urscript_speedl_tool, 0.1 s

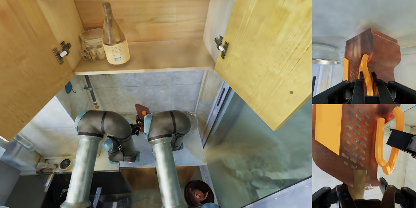R -136 887 729, -44 4 90, -89 8 -44, 63. L -165 972 685, 56 33 76, -81 0 59, 18. Camera 1123, -2 73 69, 100 3 0

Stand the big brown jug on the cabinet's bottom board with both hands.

speedl(in_tool([-0.210, 0.008, -0.097, 0.06, -0.06, 0.00]), a=5) # right
rq_move(188) # right
speedl(in_tool([-0.179, -0.063, -0.128, 0.06, -0.05, 0.05]), a=5) # left
rq_move(255) # left
